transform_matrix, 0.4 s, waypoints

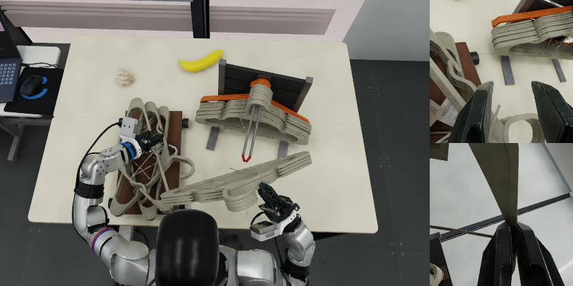R 178 -152 379, 60 61 51, -34 -39 86, 5. L 372 130 220, 66 -57 -48, -38 -81 45, 35. Camera -11 -45 1102, 38 0 -93, 1 -100 0
right matrix: -0.722 -0.338 0.604 0.178 0.691 -0.389 0.609 -0.152 0.029 0.857 0.514 0.379; gripper: 0.005
left matrix: 0.650 -0.378 0.660 0.372 0.111 -0.811 -0.574 0.130 0.752 0.446 -0.485 0.220; gripper: 0.035

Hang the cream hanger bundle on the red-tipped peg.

right matrix: -0.450 -0.162 0.878 0.204 0.891 -0.147 0.430 -0.175 0.059 0.976 0.211 0.294; gripper: 0.000
left matrix: 0.560 -0.013 0.828 0.394 0.152 -0.981 -0.118 0.144 0.814 0.193 -0.548 0.201; gripper: 0.036
